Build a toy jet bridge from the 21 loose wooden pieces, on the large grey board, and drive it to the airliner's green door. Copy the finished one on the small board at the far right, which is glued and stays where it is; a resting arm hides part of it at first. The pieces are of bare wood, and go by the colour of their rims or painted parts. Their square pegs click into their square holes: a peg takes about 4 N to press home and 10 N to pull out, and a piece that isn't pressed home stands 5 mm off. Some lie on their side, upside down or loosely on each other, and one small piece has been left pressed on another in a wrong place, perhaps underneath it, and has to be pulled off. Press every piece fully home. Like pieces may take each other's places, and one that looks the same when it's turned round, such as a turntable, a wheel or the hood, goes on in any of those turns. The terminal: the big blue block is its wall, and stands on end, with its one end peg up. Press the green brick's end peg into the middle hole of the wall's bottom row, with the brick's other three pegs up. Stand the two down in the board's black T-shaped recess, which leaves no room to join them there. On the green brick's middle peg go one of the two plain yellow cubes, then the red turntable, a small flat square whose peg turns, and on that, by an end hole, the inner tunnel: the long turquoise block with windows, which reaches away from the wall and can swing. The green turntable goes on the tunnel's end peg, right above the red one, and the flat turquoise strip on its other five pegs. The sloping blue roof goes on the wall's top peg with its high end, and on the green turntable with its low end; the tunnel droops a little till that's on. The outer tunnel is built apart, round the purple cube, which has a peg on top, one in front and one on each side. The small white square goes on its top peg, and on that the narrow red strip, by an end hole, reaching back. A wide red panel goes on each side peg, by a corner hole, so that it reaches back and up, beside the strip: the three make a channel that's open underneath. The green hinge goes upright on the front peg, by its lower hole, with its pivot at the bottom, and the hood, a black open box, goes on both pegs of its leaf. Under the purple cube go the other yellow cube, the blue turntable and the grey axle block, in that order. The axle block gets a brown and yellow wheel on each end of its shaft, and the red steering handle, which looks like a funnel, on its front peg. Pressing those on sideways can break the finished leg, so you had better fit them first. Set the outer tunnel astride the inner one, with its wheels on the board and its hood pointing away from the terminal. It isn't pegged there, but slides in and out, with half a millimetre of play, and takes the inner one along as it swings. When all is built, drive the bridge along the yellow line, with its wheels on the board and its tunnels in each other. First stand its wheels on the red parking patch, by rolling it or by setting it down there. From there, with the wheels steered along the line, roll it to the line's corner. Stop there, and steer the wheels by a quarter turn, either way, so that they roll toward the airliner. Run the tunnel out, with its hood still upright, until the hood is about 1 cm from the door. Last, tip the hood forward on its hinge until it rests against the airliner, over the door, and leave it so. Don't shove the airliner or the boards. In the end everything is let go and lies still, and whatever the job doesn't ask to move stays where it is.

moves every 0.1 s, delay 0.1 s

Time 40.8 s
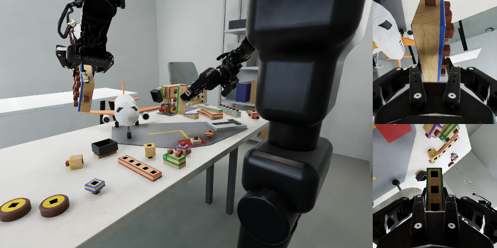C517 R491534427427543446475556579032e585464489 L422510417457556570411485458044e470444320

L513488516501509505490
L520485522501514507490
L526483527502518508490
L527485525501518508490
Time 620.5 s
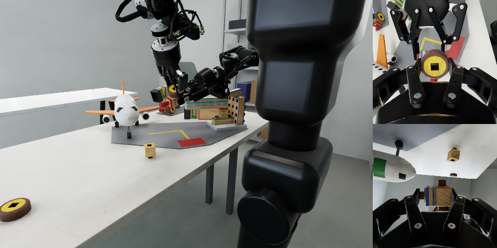C517 R484534424422543454444484581059e590482484 L494525424511582556561538431052e475420352

R499500494 L500498504
R499500493 L500497504
R500499495503500499490 L500498503496501500490
R501498496506499499490 L501498504494501501490
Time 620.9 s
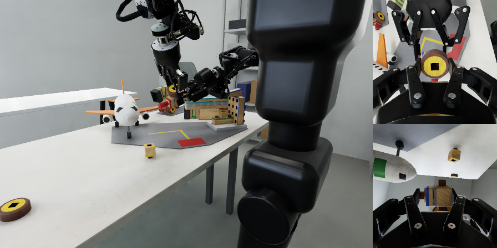C517 R483535424422544456445483582059e589482484 L494525424511584553562536430052e476419354

R500496497508498499490 L500499504493501502490
R501496497508498499490 L501499503493501502490
R500495497507499500490 L501499503493501502490
R500495497506499500490 L501500502493501502490
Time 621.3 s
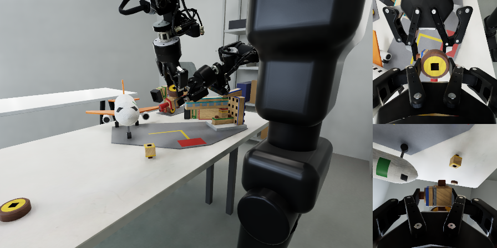C517 R484535426424552462444475579059e587479485 L494526425509590542560529426052e479418359

R500495497504499500490 L500501501496501501490
R499494497 L499501500
R499494496
R499495496
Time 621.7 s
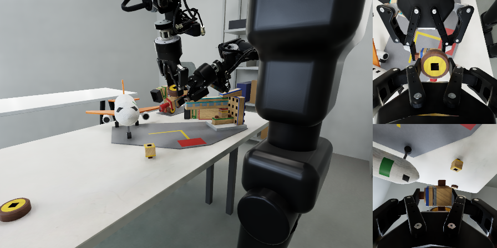C517 R484535426424554464444473578059e587478485 L494526425509591540560528425052e480417361

R499495496
R499495495
R499495496
R499495496
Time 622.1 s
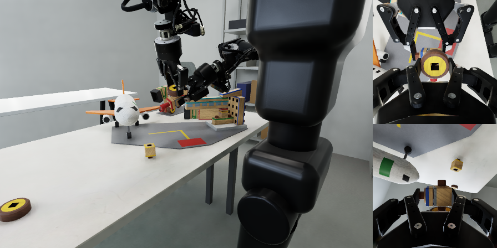C517 R484535426424554464443473578059e587478485 L493526425509591540560528425052e480417361

R499495496
R498495496
R498495496
R499496497
R499496497
R499496497
R499496497
R499496497
R499496497
R499496497
R499496497
R499496497
R498495496 L500500499
R498494495499499502490
R499495496499498501490 L500500499500501501490
R499495496499497500490
R498495496499497500490 L500500500500502501490
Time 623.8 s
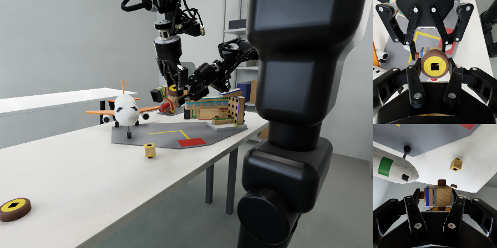C517 R485535426425554462442473577059e587478485 L494526425509591540559528424052e480417361

R497495496499497501490 L500500500500503501490
R498495497498499503490 L500501500500501500490
R498496497498501503490 L500501500501498499490
R499496497498503502490 L501501500501496499490
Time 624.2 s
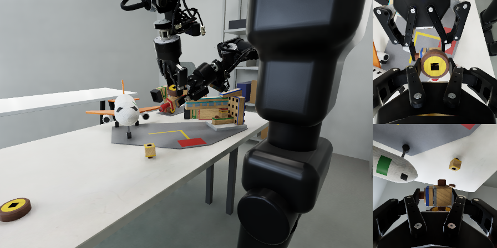C517 R484535426424553462442473577059e587478485 L493525425509591541559529424052e480417360

R500496496499503501490 L501501499500496499490
R499496496500503501490 L501501499499497499490
R499496496 L500501499498497499490
R498496496 L500501499499500500490
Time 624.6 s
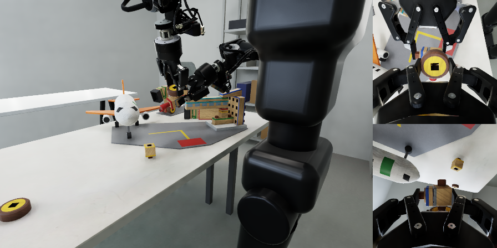C517 R484535426423553465445472579059e587478485 L493525425508591541562527427052e480417360

R498496496499497501490 L500501500500503501490
R498496496499497501490
R498495498
R498496497
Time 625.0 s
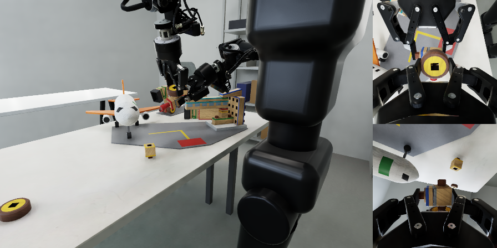C517 R484535426424553463443473578059e587478485 L493525425508591540560528425052e480417360

R498496497
R498496497
R499496497
R499496497
R498496497
R498496497
R499496497
R499496497
R498496497
R498496497
R499496497
R499496497
R499499498498498502490 L501498499
R500501500497498503490 L500496499
R500503501 L500496499
R501505502 L500496499
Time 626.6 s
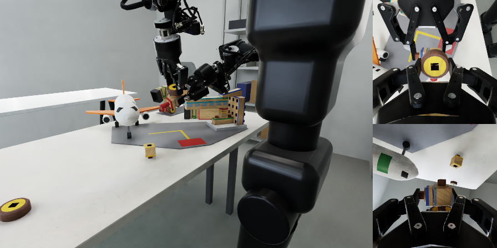C517 R484534425423549460443473577059e588479485 L493525424508591540560527425052e479417359

R501507502496501500490 L500497499505501499490
R501508502491501501490 L500499498510500498490
R502510502489501500490 L500500496512499497490
R501510503489501500490 L500500496512499497490
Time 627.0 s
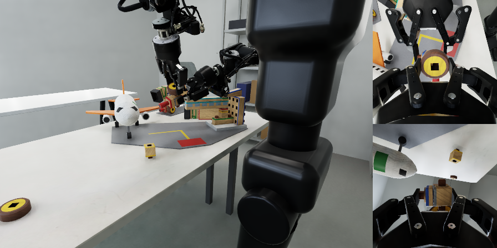C517 R483533424421541454443480580059e589481484 L493524424511586551560535428052e478417355

R501507504494502499490 L500502497506499498490
R502506504499502498490 L500504499
R502505503 L501502503
R501503503 L501502503
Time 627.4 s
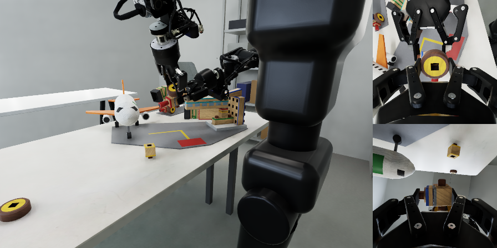C517 R483533424421539453444484581059e591483484 L493525424512583555561538430052e476420352

R501503500 L501501504
R500503498 L501499505
R500503496 L501497505
R500503493 L502496505
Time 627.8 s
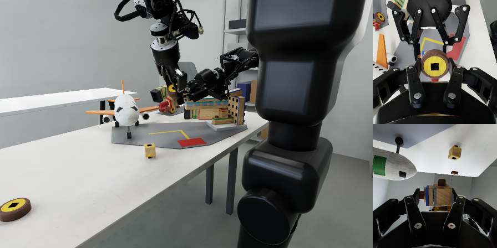C517 R483534424421539454445484582059e590483484 L493525425511583555562537431052e476420353

R501502495503499498490 L502497505497500501490
R502501496506499498490 L503498505495501501490
R502500497508499498490 L503498506494502502490
R502499497507499498490 L503498505494501502490
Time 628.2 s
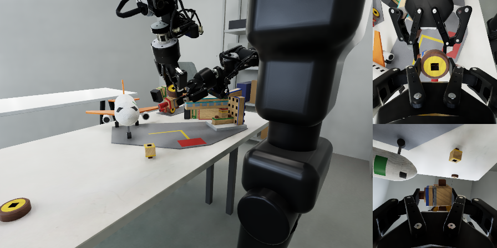C517 R483534424421545457444478580059e589481484 L493526425510588547561532427052e478418357

R501500500508499498490 L503498505494501502490
R502500500508499498490 L502499504494501502490
R502501501505500498490 L502499503497501501490
R502502502 L502499502
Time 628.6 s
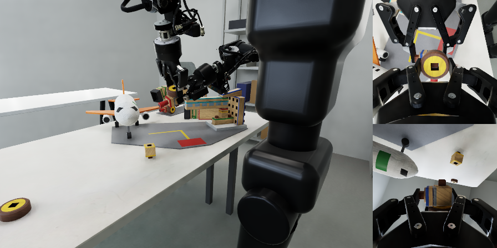C517 R483533424422549460443473578059e587479485 L493526425508591540560528425052e480417360

R502503502 L501499501
R502503502 L501499502
R502503501 L501499502
R502504502 L501499502
